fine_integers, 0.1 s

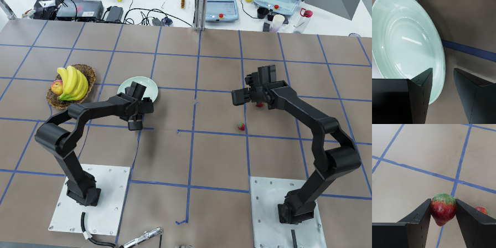R 461 -222 128, 61 20 -77, 31 -95 0, 25. L 398 268 38, 53 11 -84, -83 -14 -54, 26. Camera -101 3 853, 47 3 -88, 8 -100 1
46054,-22151,12808,-28239,-4505,-10284,2511,39815,26812,3810,-20297,17069,-4800,2570

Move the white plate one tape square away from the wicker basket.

46055,-22159,12790,-28243,-4503,-10278,1888,40061,26763,3358,-20286,17094,-4818,2521
